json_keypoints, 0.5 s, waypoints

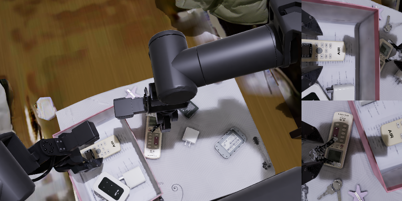R 349 -39 67, -1 1 -100, 99 -14 -1, 39. L 314 179 67, 8 -40 -91, -98 -19 0, 64. Camera 159 55 905, 29 -9 -95, -29 -96 0
{"right": {"points": [350.0, -39.4, 187.4, 319.7, -34.5, 67.7, 377.8, -42.9, 67.1]}, "left": {"points": [304.9, 227.1, 176.7, 273.2, 170.6, 67.3, 355.5, 186.6, 67.3]}}

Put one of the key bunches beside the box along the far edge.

{"right": {"points": [437.9, -110.7, 181.5, 418.5, -104.6, 61.5, 456.9, -116.5, 61.5]}, "left": {"points": [304.9, 226.9, 176.7, 272.7, 170.4, 67.3, 356.1, 186.7, 67.3]}}
